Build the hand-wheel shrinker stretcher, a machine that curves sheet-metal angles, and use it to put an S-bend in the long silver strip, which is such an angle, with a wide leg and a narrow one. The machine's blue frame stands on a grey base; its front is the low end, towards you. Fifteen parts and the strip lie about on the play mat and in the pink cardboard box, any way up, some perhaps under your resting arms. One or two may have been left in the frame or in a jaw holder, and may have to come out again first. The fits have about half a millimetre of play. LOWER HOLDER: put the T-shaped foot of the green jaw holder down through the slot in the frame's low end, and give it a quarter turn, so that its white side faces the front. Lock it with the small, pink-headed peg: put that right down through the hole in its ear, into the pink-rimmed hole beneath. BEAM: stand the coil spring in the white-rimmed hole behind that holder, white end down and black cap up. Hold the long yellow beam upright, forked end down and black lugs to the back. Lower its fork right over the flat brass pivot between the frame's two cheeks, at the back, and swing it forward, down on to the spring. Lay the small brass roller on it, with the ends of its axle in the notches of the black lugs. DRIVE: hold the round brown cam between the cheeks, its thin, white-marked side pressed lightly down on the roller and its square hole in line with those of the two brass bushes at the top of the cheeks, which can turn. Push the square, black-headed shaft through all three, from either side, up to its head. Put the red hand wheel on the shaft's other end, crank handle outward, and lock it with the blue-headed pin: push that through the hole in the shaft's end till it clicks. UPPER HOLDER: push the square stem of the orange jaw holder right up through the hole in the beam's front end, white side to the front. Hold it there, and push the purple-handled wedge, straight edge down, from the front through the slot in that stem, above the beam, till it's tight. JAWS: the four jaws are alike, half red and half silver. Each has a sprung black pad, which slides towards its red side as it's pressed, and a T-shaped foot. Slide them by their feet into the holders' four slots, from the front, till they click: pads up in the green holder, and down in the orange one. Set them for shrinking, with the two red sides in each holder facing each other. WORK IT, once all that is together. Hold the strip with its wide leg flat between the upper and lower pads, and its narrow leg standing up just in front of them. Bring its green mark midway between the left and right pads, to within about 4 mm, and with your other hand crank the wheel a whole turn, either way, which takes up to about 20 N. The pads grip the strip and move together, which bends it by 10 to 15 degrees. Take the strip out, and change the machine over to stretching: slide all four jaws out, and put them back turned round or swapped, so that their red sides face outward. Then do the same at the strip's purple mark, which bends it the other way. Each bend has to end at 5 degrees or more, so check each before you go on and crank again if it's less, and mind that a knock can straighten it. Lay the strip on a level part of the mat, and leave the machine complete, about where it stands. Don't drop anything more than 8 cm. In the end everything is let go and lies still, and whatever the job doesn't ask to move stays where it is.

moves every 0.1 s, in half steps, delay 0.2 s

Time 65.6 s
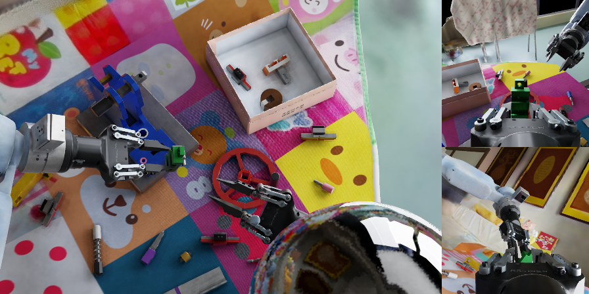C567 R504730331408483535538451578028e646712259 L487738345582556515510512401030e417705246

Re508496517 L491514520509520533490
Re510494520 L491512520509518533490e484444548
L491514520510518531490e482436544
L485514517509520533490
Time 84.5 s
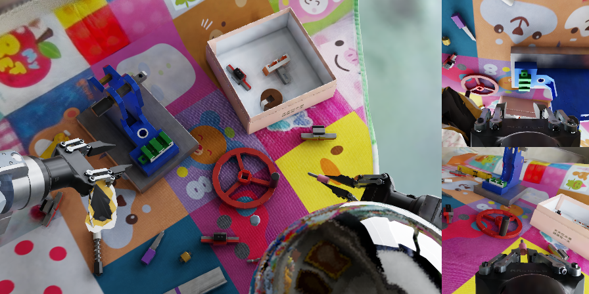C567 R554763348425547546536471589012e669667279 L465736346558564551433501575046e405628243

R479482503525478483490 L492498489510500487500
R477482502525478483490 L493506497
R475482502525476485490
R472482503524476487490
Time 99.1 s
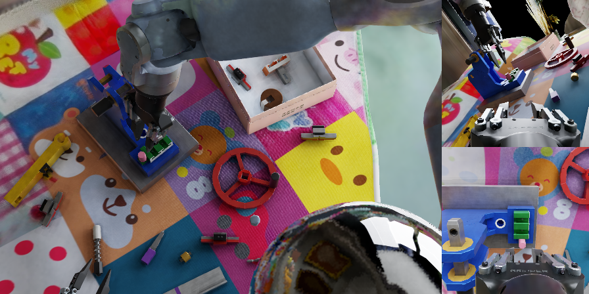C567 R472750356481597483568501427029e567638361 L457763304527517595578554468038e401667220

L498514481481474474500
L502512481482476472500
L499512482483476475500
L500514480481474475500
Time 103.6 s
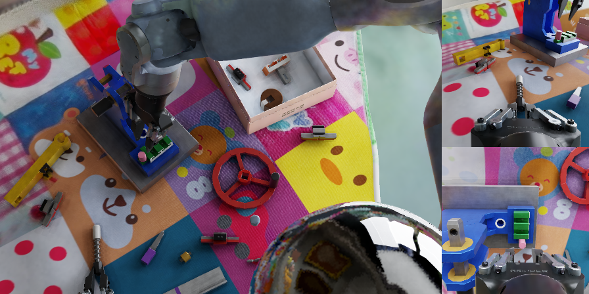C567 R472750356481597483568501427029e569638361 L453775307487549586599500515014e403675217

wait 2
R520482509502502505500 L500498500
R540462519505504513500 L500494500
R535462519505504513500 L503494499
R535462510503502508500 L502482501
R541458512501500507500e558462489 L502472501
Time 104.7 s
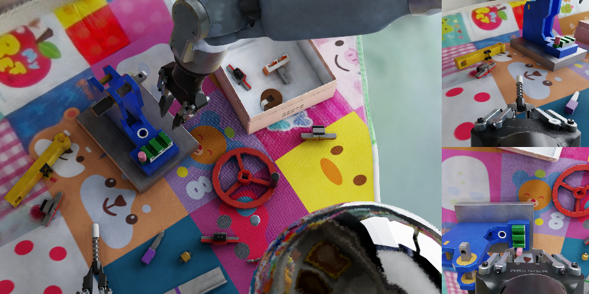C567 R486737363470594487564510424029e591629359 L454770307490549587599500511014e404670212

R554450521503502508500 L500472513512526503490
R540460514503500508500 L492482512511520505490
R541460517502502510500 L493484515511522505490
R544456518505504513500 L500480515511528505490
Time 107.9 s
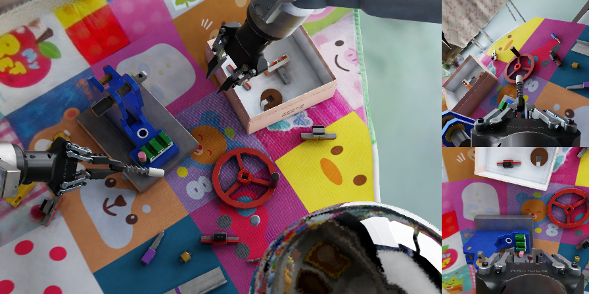C567 R503720371458590493559522422029e617625350 L464741343571565526478556420014e401668238

L512482536510520531490
L513484535510518531490
L512486532512518532490
L512488530511518534490
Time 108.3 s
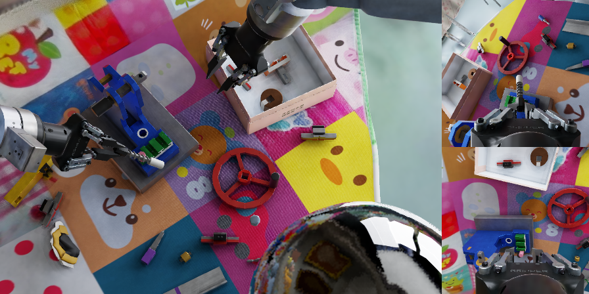C567 R503720371458590493559522422029e617625350 L465740351556580521453552429014e403667249

L512490530509516533490e512496545
L513492528511514534490e513498543
L513492528512512532490
L513492524511512534490
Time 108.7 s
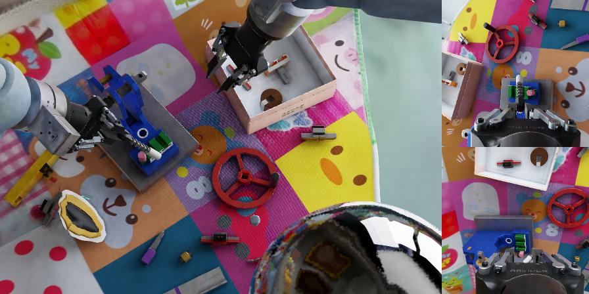C567 R503720371458590493559522422029e617625350 L466739357537590522434542438014e405665258

L511494523513512535490
L512498521513512535490
L511500518513510535490
L511502518513508535490
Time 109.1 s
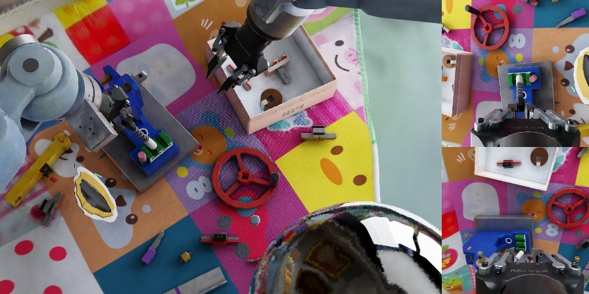C567 R503720371458590493559522422029e617625350 L466738362516595527421529446014e407663266

L512502517513506535490
L511504514513506535490
L511506514514506535490e526468548
L509512509511504525490e522466539
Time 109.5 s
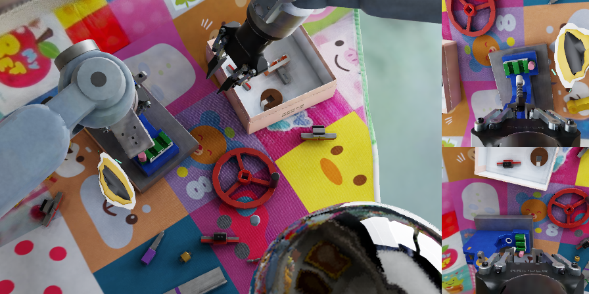C567 R503720371458590493559522422029e617625350 L467739366492593536414512450014e411660274

L506514505507504514490
L501512507505502509490
L506512505504502506490
L505512504502500505490e513476519
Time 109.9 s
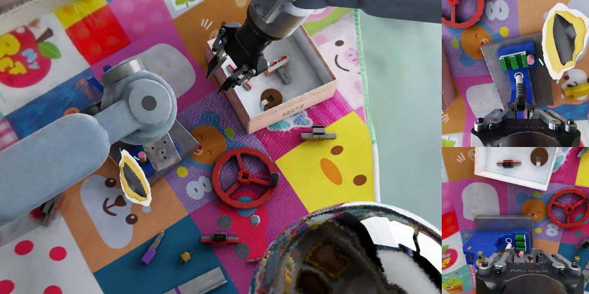C567 R503720371458590493559522422029e617625350 L468741368481589542412504452014e415657281

L503512504501500507490e515470520
L499506506503502508490
L499506506504502506490
hold
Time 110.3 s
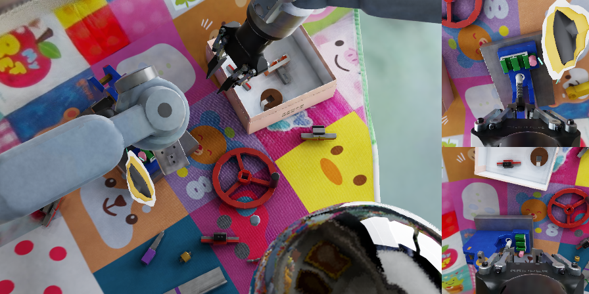C567 R503720371458590493559522422029e617625350 L468744369478588543412501453014e417654283

Le505486504
Le503486504
hold
hold
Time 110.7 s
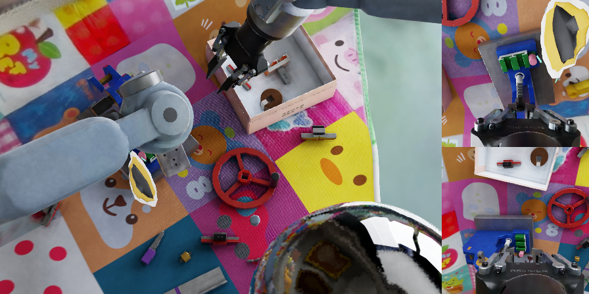C567 R503720371458590493559522422029e617625350 L468744370476587544412500453014e418653284

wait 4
L498496499
L496494498498498499490
L496498500
L495500502e505480504
L496506503e505478504
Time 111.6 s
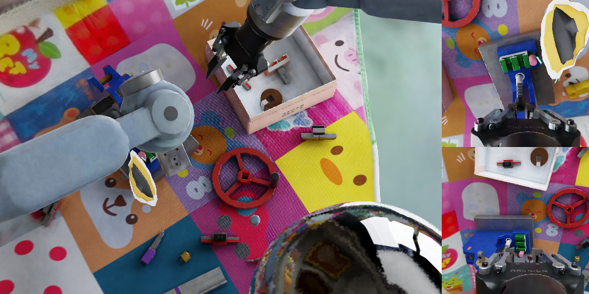C567 R503720371458590493559522422029e617625350 L469744369477587543412500453014e418652285

L495508502
L496508500
L497508501
L497512501
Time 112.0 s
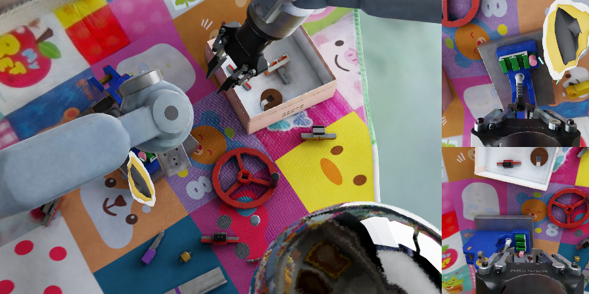C567 R503720371458590493559522422029e617625350 L468745369477587543412500453014e419650285

L497510501e505488504
L498508499e505486504
hold
hold
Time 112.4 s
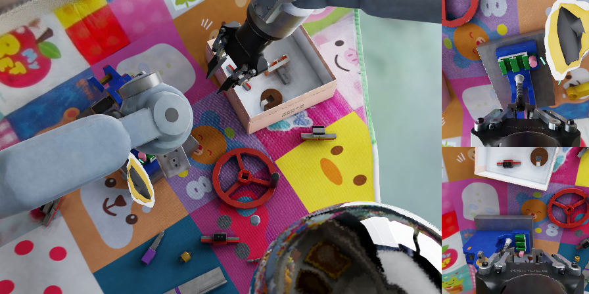C567 R503720371458590493559522422029e617625350 L468746369477587543412500452015e419649286

hold
L500506500
L500510500
L500510500
L500512500
L500514500
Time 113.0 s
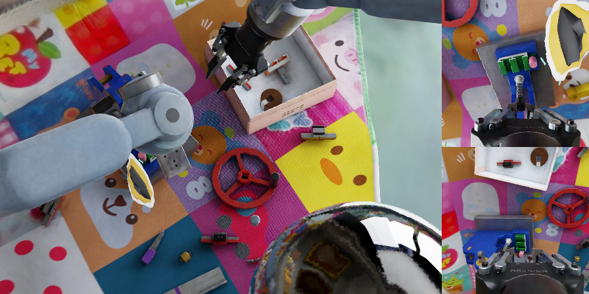C567 R503720371458590493559522422029e617625350 L468747369476587543412500452015e419649286

L500512500
L500508500
L500504500e503492504
Le503492504
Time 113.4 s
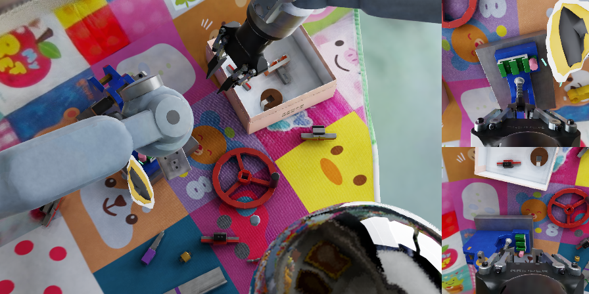C567 R503720371458590493559522422029e617625350 L468749369477587543412500452015e420649287

hold
hold
hold
L500502500500500500518
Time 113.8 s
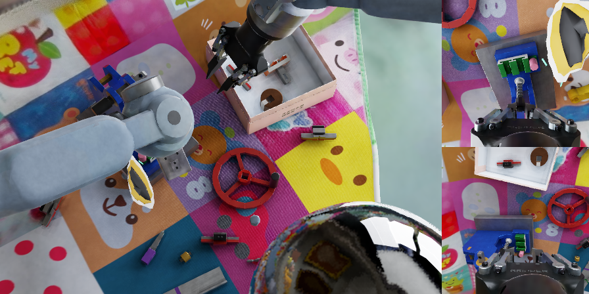C567 R503720371458590493559522422029e617625350 L468749370476587543412500452014e420649287

L500502500500500500518
L500500500500500500515
L500498500500500500505
L502490496
L503482493
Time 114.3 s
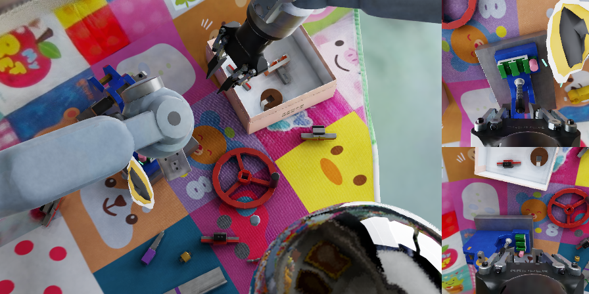C567 R503720371458590493559522422029e617625350 L468749369477587543412500453031e420648287

L510456483
L514438474
L508422484502494492500
L496418494499488484500e480458462
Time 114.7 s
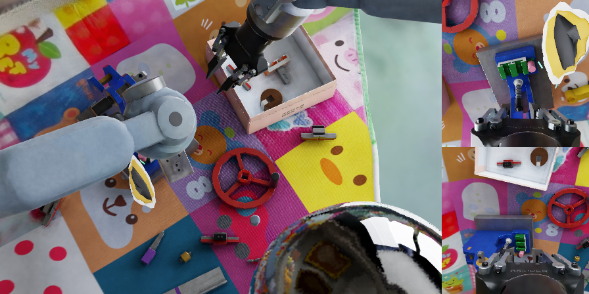C567 R503720371458590493559522422029e617625350 L470743366476587543412499452031e419645285

L486432502499480478500e477468459
L485448504499478473500
L482464501498476471500
L481464502498474471500
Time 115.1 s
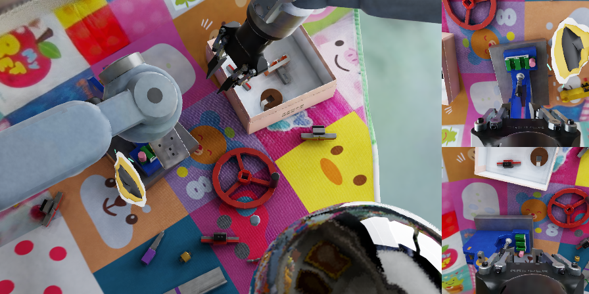C567 R503720371458590493559522422029e617625350 L470731363486591538419511442031e415640278

L482466501496474471506
L482468501496476471506
L478470501497476472505
L477474498498474471500
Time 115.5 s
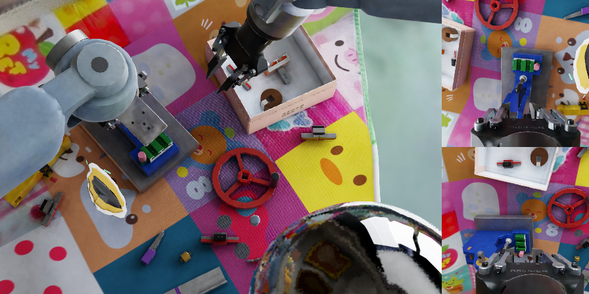C567 R503720371458590493559522422029e617625350 L467725363499594533434525429035e410642270

L477476498496474470500
L477476498496476471500e484506459
L475478497497476472500e485508460
L473478496497474472500
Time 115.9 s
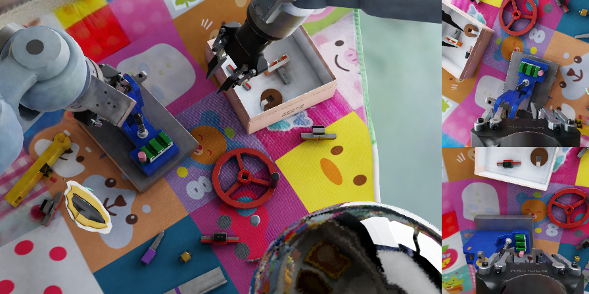C567 R503720371458590493559522422029e617625350 L464721361514594531454534418037e406644262

L473482496496474471500
L475484497496476471500
L472488498496476471500
L473490496496474471500
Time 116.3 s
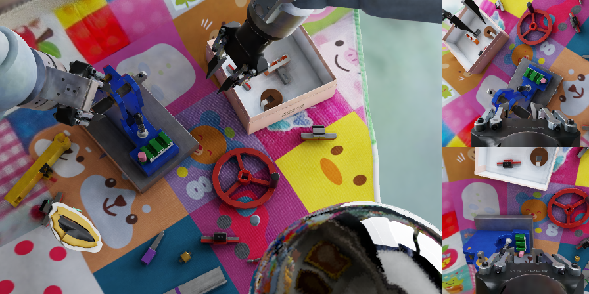C567 R503720371458590493559522422029e617625350 L460717360528591532476539411037e403647254

L473492496496474471500
L473492496496476470500
L473496496496474470500
L473500496496474471500
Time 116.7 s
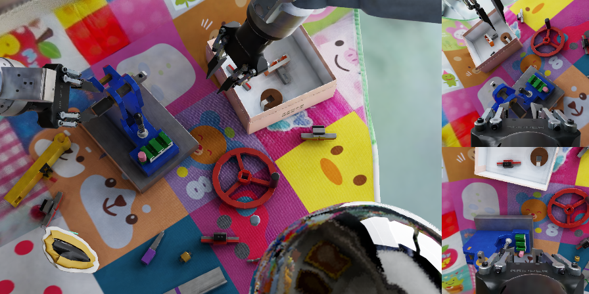C567 R503720371458590493559522422029e617625350 L457715359541584535501538407037e401651247

L476502495496476471500
L478504496496476471500
L476508495496474471500
L478508496496476471500e498532466
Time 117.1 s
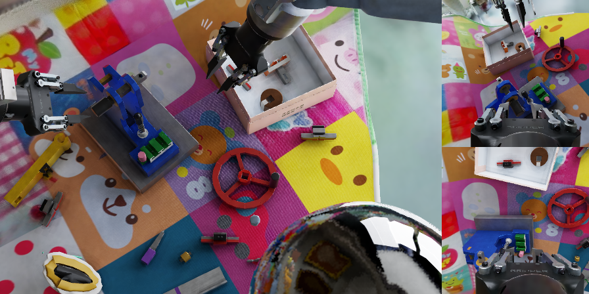C567 R503720371458590493559522422029e617625350 L453715358551576541524532409037e400655239

L479512497494476471500e499532469
L483514499494476471500
L482520496495476473500
L484520497496474471500
